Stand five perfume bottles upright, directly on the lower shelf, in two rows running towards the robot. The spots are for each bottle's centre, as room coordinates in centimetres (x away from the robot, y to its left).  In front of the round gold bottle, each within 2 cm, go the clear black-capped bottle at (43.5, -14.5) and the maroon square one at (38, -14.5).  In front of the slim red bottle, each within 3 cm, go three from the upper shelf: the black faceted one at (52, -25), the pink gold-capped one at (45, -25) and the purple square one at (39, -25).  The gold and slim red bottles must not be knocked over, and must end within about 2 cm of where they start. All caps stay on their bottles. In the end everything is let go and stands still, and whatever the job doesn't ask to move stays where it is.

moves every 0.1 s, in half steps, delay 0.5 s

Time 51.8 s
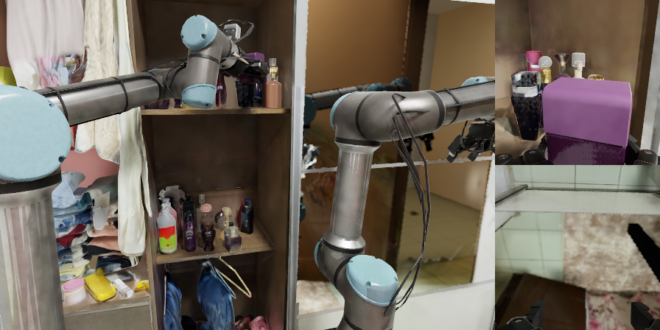C513 R687558508489587547403501475088 L507486498541525588591500458072

L498494496
L498496498
hold
hold
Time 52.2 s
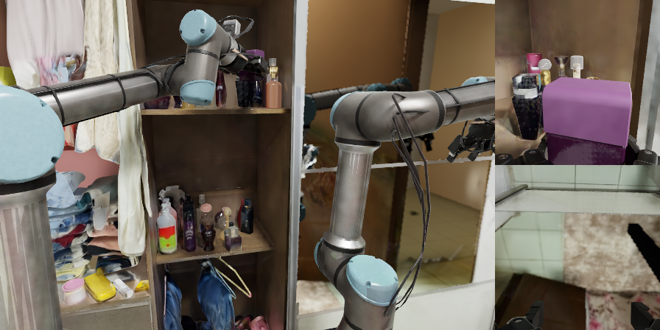C513 R687558508489587547403501475088 L507485496541525588591500458072

hold
hold
hold
L500512502500498500490
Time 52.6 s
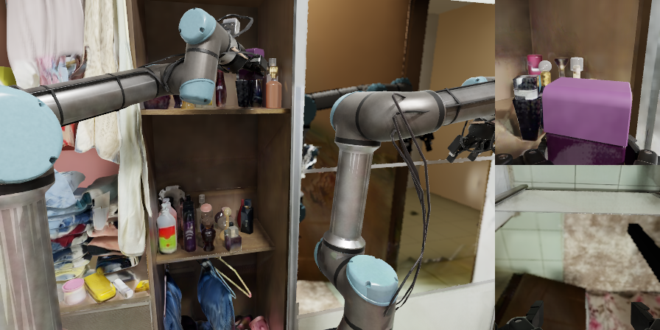C513 R687558508489587547403501475088 L507484495541525588591500458072

L501544508500494500490
L499592514500490500490
L497650516500484500490
L487706513498478500490
L474752502498474500490
L474706496498478500490
L460724480498476500490
L443734461500474500490
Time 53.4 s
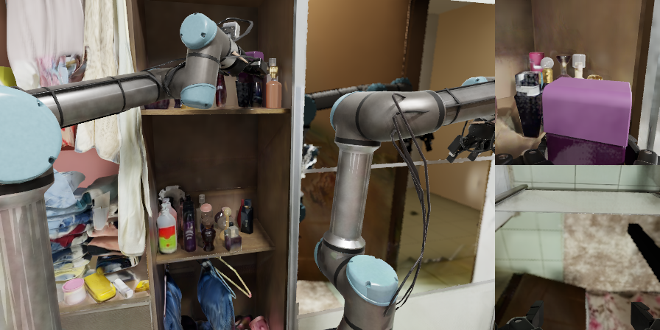C513 R687558508489587547403501475088 L506488496539524589592500460071

L425752443500472500490
L436700448500478500490
L425694437500478502490
L420674431500478502490
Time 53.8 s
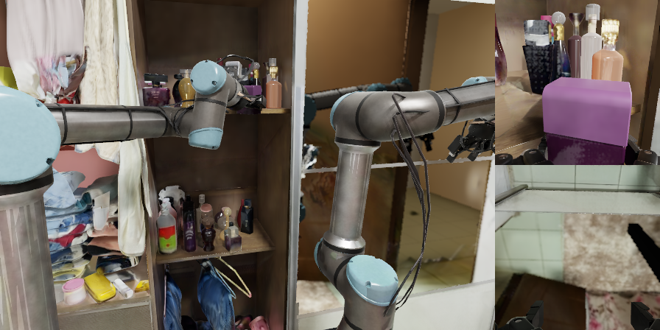C513 R687558508489587547403501475088 L504513497530525592595500469071

L420656431500480502490
L431624440500484500490
L451584458500490500490
L470552473500494500490
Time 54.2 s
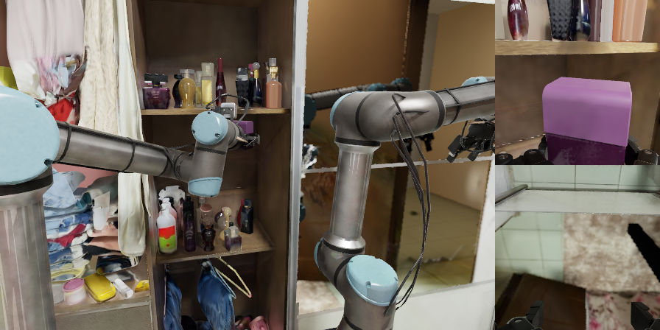C513 R687558508489587547403501475088 L497540492521525595598499479071

L485530485
L493516493
L498510496
L500506498
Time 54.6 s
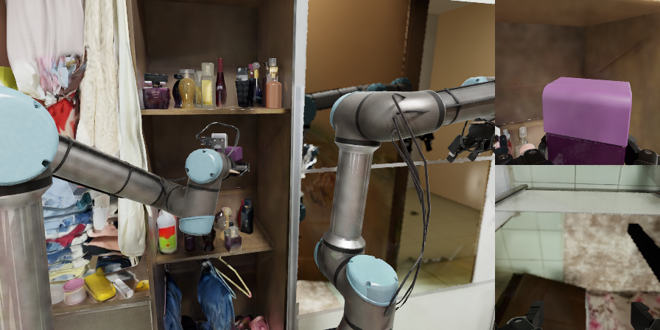C513 R687558508489587547403501475088 L488558484513524596599500487071

L500504498
hold
hold
hold
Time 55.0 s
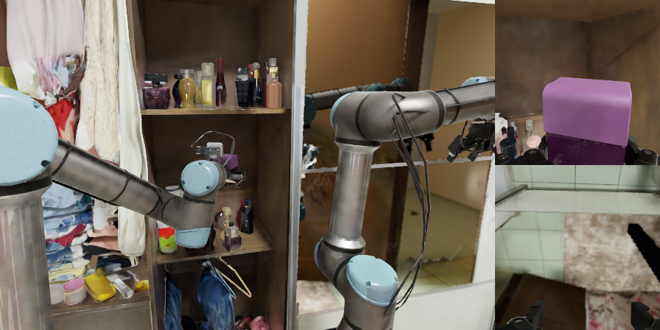C513 R687558508489587547403501475088 L485563482511524596599500489071

L505502508
L516508527500498500490
L531520555500496500490
L551534589500492500490
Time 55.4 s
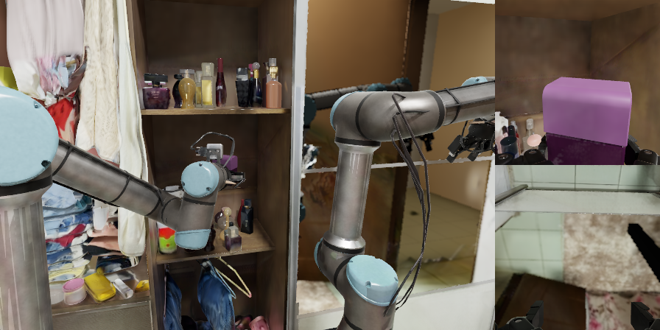C513 R687558508489587547403501475088 L485563482511524596599500489071

L568556624500490500490
L583584656500486500490
L595616681500484500490
L597652697502482500490
L575626655502486500490
L571654659502486500490
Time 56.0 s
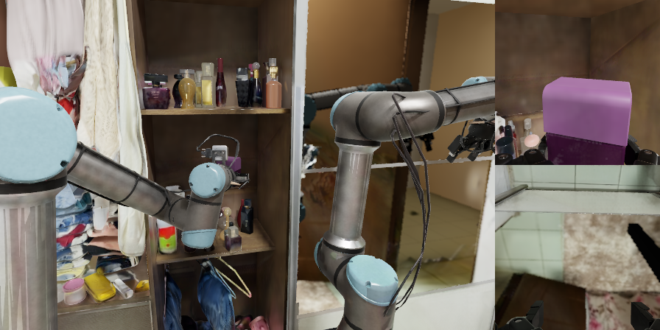C513 R687558508489587547403501475088 L488566487509525596600500490071

L565682658500484498490
L547650625500488498490
L545682630500486498490
L537708628500486500490
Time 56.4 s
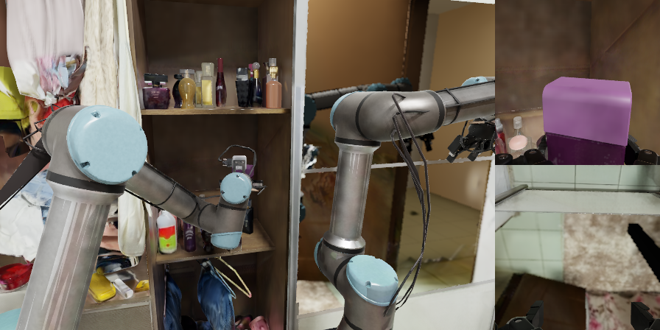C513 R687558508489587547403501475088 L499578507503525597600500496071

L529738629500484500490
L520694598500488500490
L511700587502488500490
L502696574502488500490
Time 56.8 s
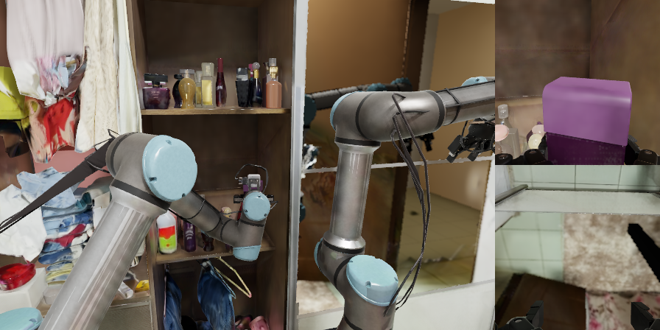C513 R687558508489587547403501475088 L508598525498525597600500502071

L494694564502488500490
L489676553500488500490
L489636537500492500490
L492590523
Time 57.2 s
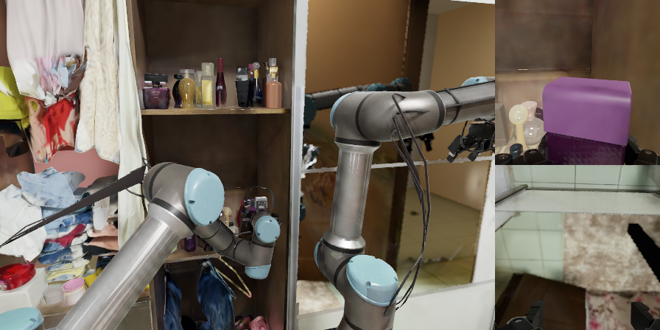C513 R687558508489587547403501475088 L512623540492525597600500508071

L495552514
L495526510
L497510506
L498504504
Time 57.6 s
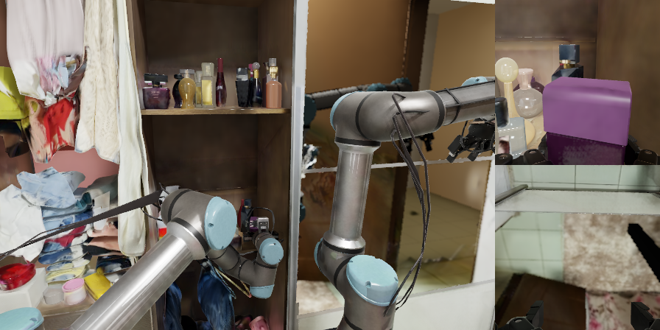C513 R687558508489587547403501475088 L512646548488525596599501513071

hold
hold
hold
hold
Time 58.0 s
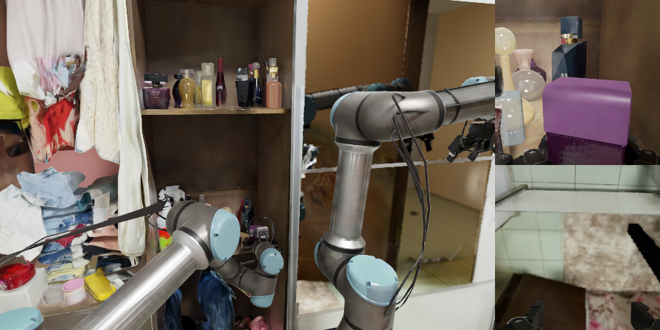C513 R687558508489587547403501475088 L511654550486525596599501514071

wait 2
L500500500
L500500500500500500514
L500502500500500500513
L500502500500500500513
L500502500500500500513
L501492488500500500512
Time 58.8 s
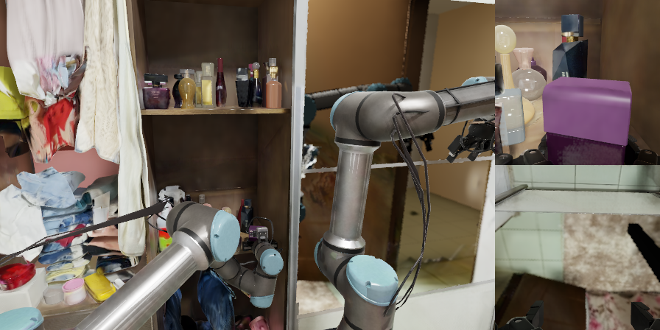C513 R687558508489587547403501475088 L511655550486524596599500514071

L500482476
L502460452
L504440432
L503422416
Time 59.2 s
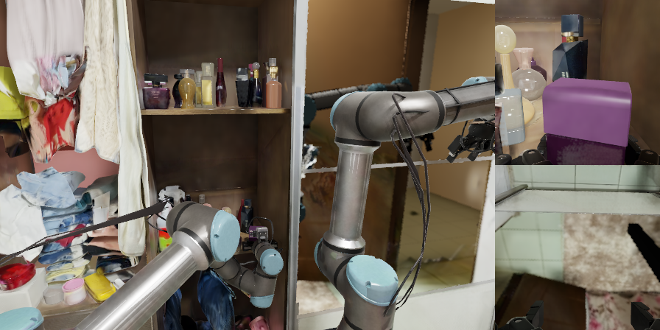C513 R687558508489587547403501475088 L511655550486524596599500514079

L504410406
L504392406496504498500
L502378406494506497500
L501360414490510499500
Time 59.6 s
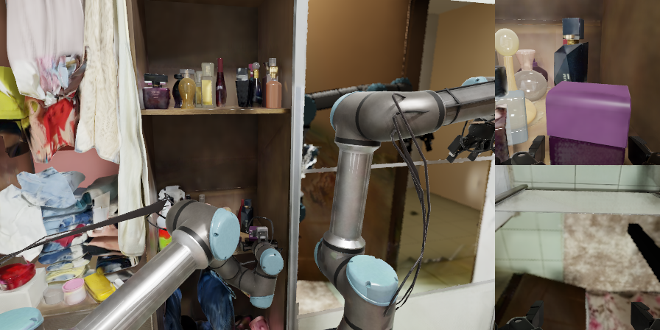C513 R687558508489587547403501475088 L511653548486525596599501514084

L501346420486512499500
L502336426484516499494
L501372444486512499494
L501368446486514499494
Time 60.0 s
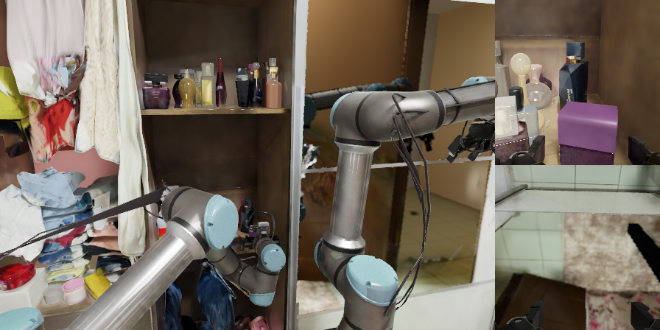C513 R687558508489587547403501475088 L511642537486525596599500514085

L501364446484514499490
L501348442482516498500
L501336438482516500495
L500328436480518500495
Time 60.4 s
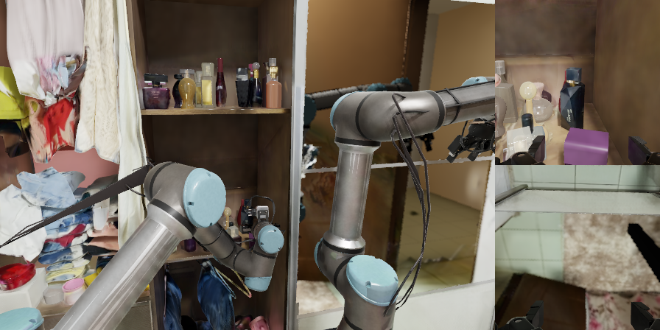C513 R687558508489587547403501475088 L511624528491530595600500509085

L498368450486514501500
L498366448486514501500
L498364448484514501500
L501348446484516501500
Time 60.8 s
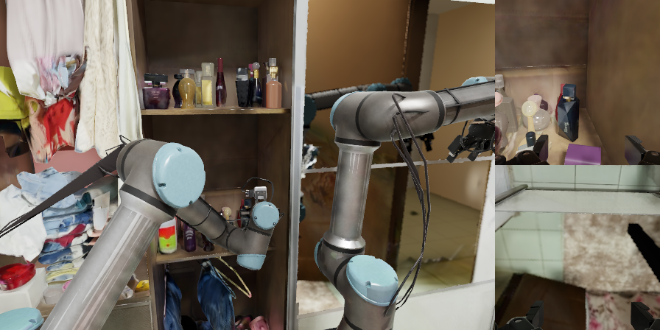C513 R687558508489587547403501475088 L512608521497536593600500503077

L503334442482520500500
L502368456488516501495
L504362456488518501495
L506358458488522501495
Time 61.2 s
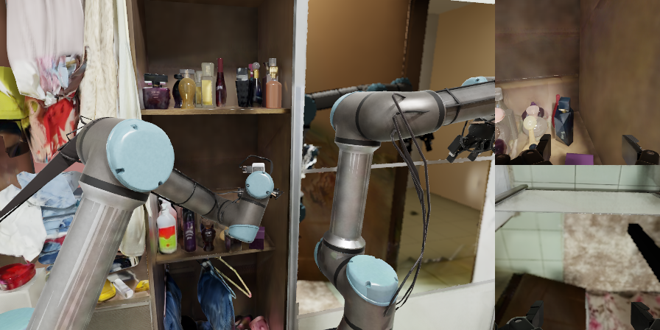C513 R687558508489587547403501475088 L512589515503542591600500497074

L508342457488526501490
L510328457488530503500
L507364466492524501500
L511360469494528501500
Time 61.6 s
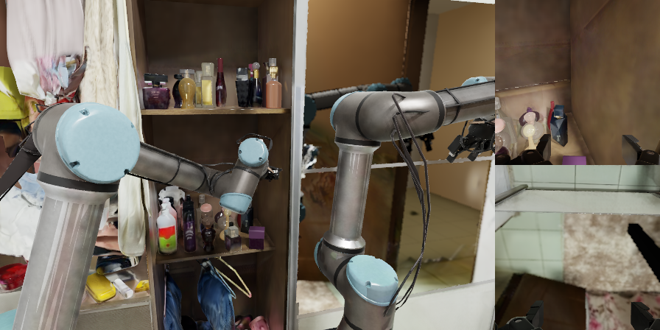C513 R687558508489587547403501475088 L512572509509548587599500490074

L513354469494530501500
L517338471494538501500
L521324472494542501500
L516362477496534502500
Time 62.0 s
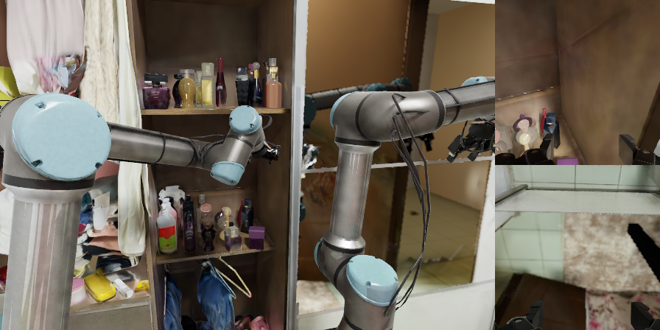C513 R687558508489587547403501475088 L513554504517552583598500480067

L516358479498536502500
L518354479498538502500
L518346496498536502500
L517340512498536502500
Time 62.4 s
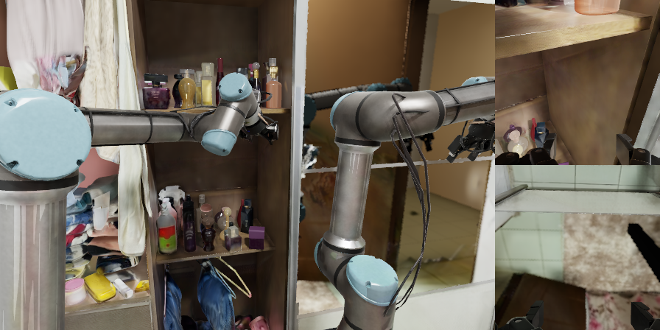C513 R687558508489587547403501475088 L515536500527555579595500467064

L515352539498528502500
L510370565498522502500
L507392581498514502500
L504410591500508500500
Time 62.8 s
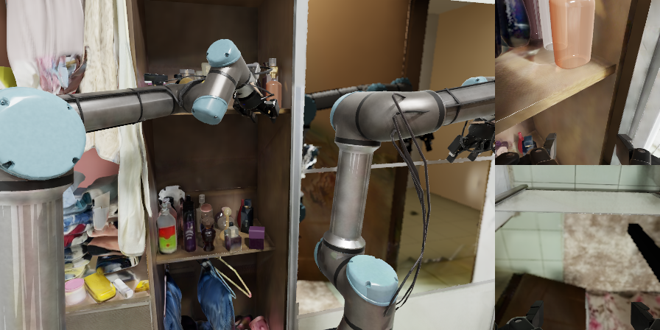C513 R687558508489587547403501475088 L517519498539556573588500453064

L501430584
L501444578
L501460562
L500472548
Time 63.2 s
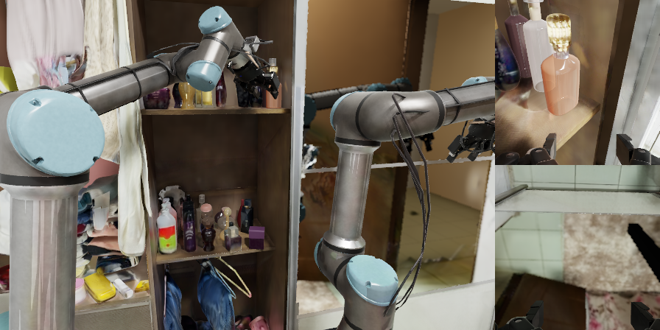C513 R687558508489587547403501475088 L519500502547557567582500442064

L501484530
L500492518
L501496510
L501500506
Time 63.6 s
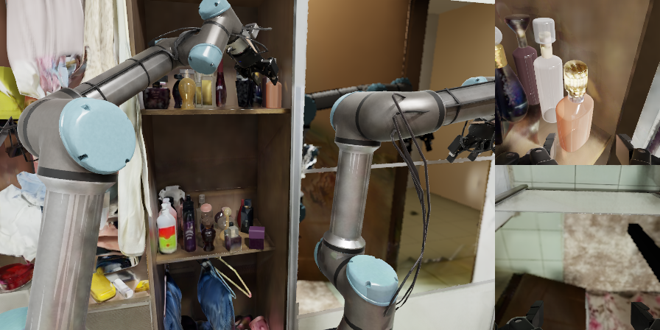C513 R687558508489587547403501475088 L519490512549557566580500440064

L500502504
hold
hold
hold
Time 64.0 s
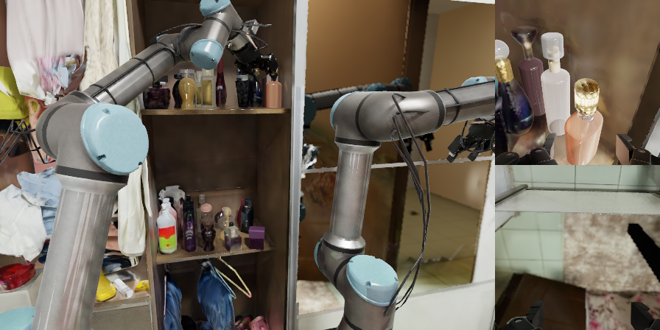C513 R687558508489587547403501475088 L519487516549557566580500440064

hold
hold
L507506509
L515510517
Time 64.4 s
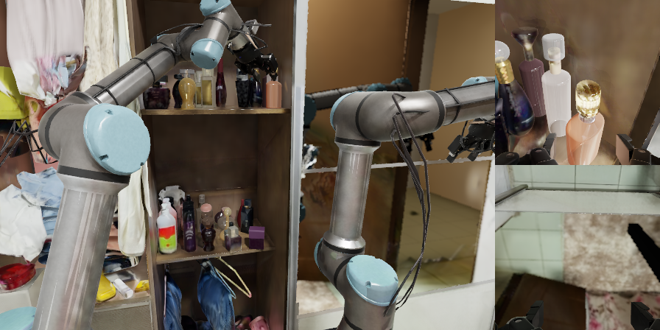C513 R687558508489587547403501475088 L519487517549557566580500440064

L516510521
L522510526
L524514528
L524514528
L524518528500500500505
L525518530500500500505
L522516526500500500505
L518514522500500500505
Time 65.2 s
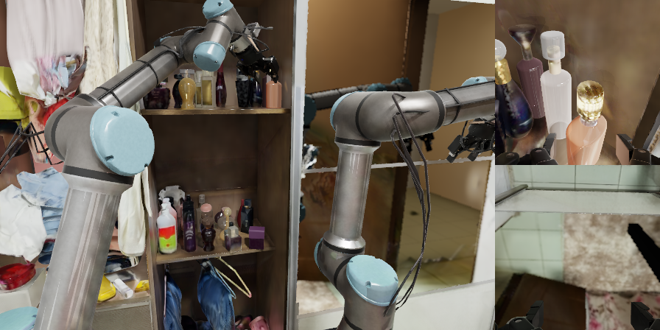C513 R687558508489587547403501475088 L521489519549557566580500440064

L517512517
L511508513
L507506509
L506502505500500500460
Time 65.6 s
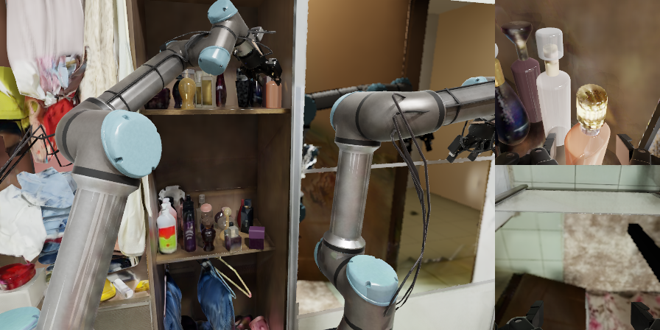C513 R687558508489587547403501475088 L524491523549557566580500440066

L504500502500500500460
L502500500500500500460
L502500500
L502500500500500500460
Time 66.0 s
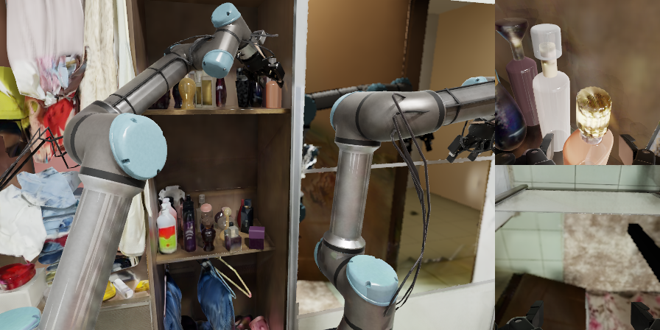C513 R687558508489587547403501475088 L526493525549558565580500440069

L502500500500500500460
L499492490500500500460
L496484480500500500460
L495482469
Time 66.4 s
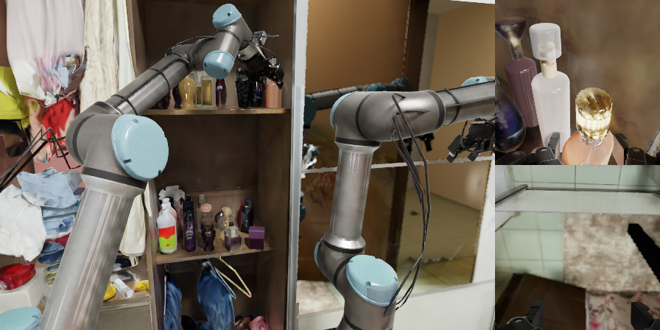C513 R687558508489587547403501475088 L526493526549558565580500440054

L491480459500502500490
L490480453
L488484451500506500490
L488486449502506500490
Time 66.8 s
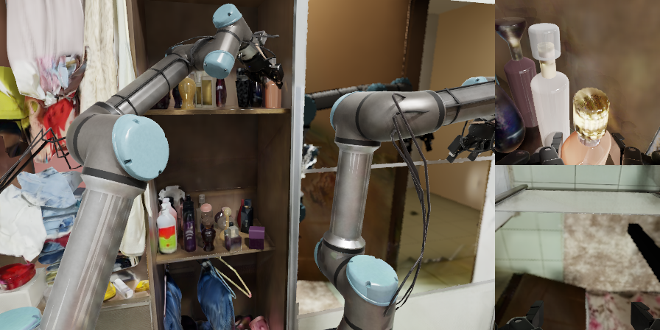C513 R687558508489587547403501475088 L526493526549558565580500440051

L490488455502506498490
L490490455502506498490
L490492455502506498490
L490492455500506500490
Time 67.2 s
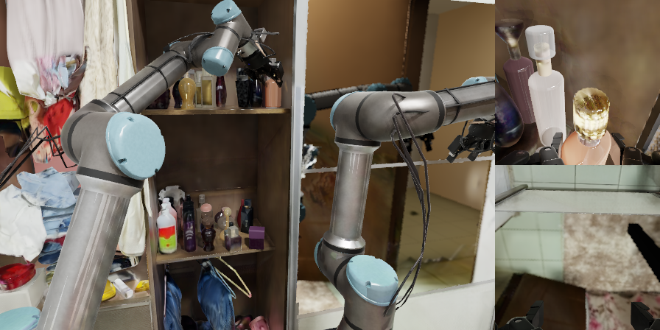C513 R687558508489587547403501475088 L526492522549558565580500440051

L490492457500506500490
L489492459500506500490
L491494461
L493494465502506500490
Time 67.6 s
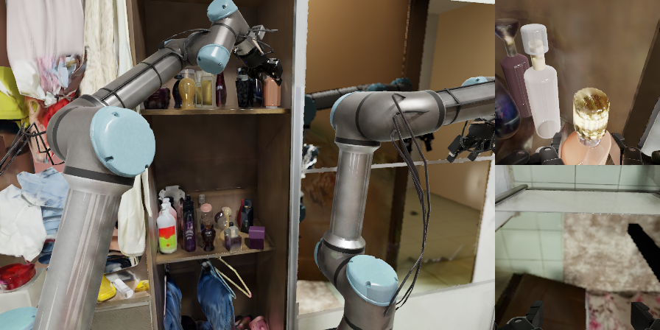C513 R687558508489587547403501475088 L525491516551558564578500438051

L493494469
L492494471
L494494473
L494494475500504498490
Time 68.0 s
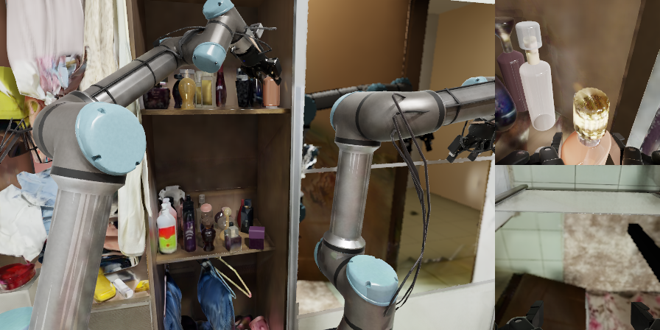C513 R687558508489587547403501475088 L523491512552558563577500436051

L494494477
L496494480
L494494481
L493494485
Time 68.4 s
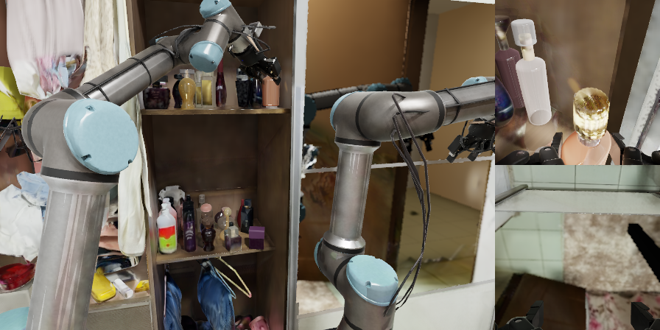C513 R687558508489587547403501475088 L523491508553558562576500435051

L495494486502502500490
L495494488
L495494488
L497494488
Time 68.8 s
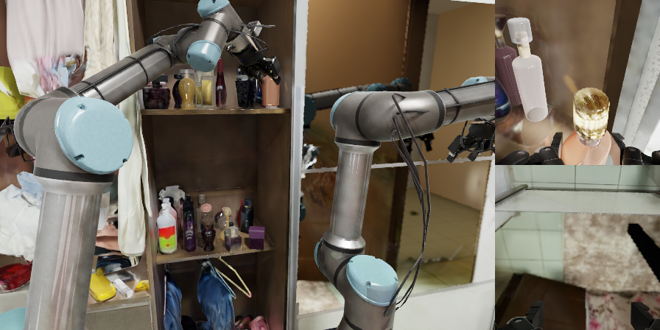C513 R687558508489587547403501475088 L523491505554558561575500434051

L497494488
L497494488
L497494488500502500490
L495494490
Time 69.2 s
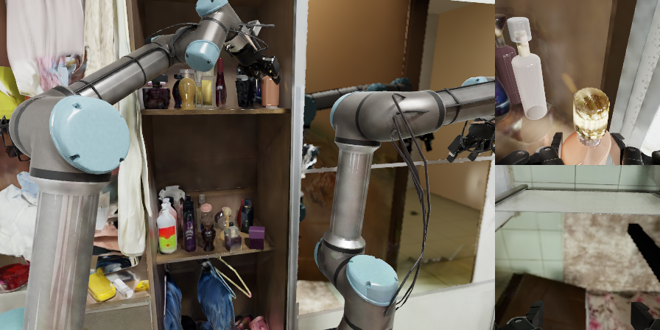C513 R687558508489587547403501475088 L522490504554558561575500433051

L495496490
L495496490
L495496490502502500490
L495496490
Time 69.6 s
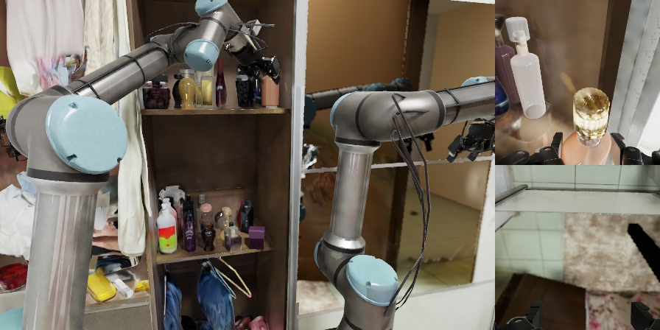C513 R687558508489587547403501475088 L522490503555558561574500433051

L497496492
L497494492
L499494494
L498494496
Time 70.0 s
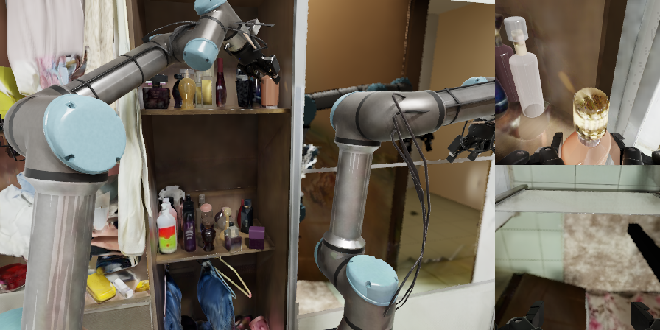C513 R687558508489587547403501475088 L522490502555558560574500433051

L498496496
L498496496
L498496498
L498496498
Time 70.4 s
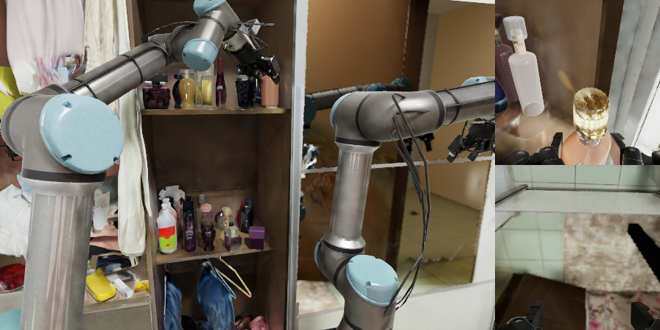C513 R687558508489587547403501475088 L521490501555558560574500432051

hold
hold
hold
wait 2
L500510500498498500490
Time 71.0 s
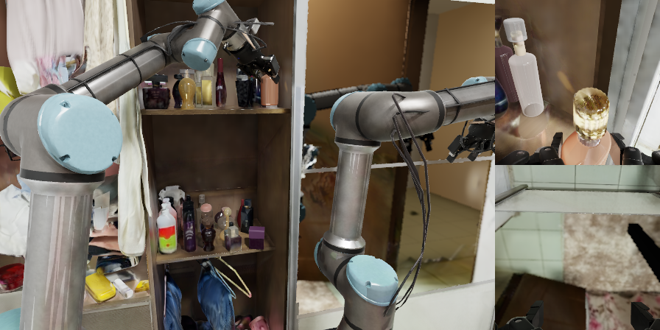C513 R687558508489587547403501475088 L521490501555558560573501432051

L496538496496488500490
L491576489494476501490
L484616477494462501490
L471650461496448504490
L457674444498440502490
L442682429500436500490
L433676420504438498490
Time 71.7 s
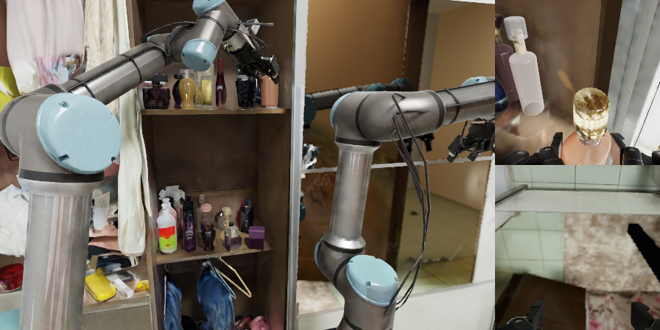C513 R687558508489587547403501475088 L521491500554558561574500433051

L430654422506444499490
L441618435506458499490
L458576454506472499490
L474544472504484498490
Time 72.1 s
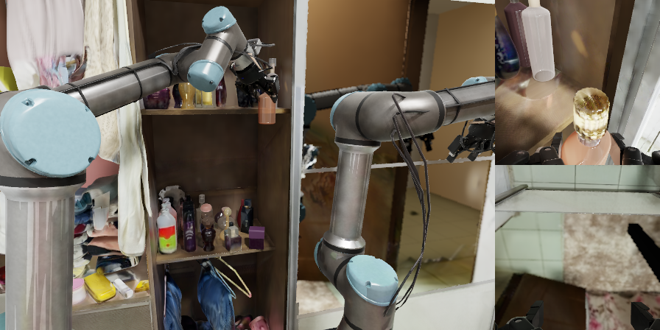C513 R687558508489587547403501475088 L518508497541560569586500449051

L485522485502492500490
L493510491
L496506496
hold
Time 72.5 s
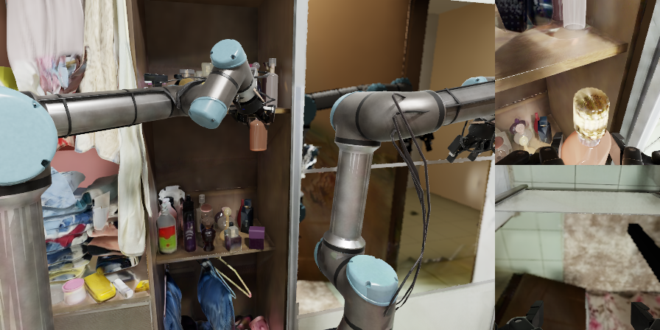C513 R687558508489587547403501475088 L511526488524559577595500470051

hold
hold
hold
L505506512500498500490
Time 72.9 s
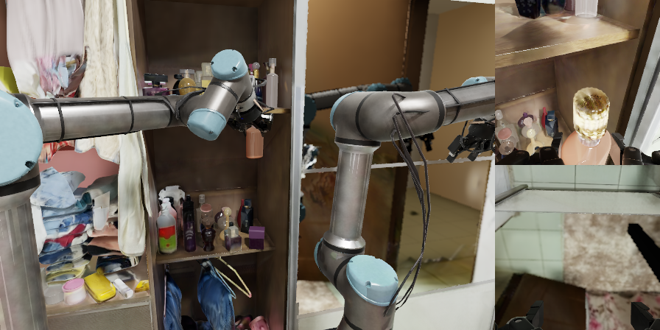C513 R687558508489587547403501475088 L508530485521558579597500475051

L516530548500496500490
L531568601500492500490
L544616662500486500490
L549670719500482500490
L538646686500484500490
L530688715500482500490
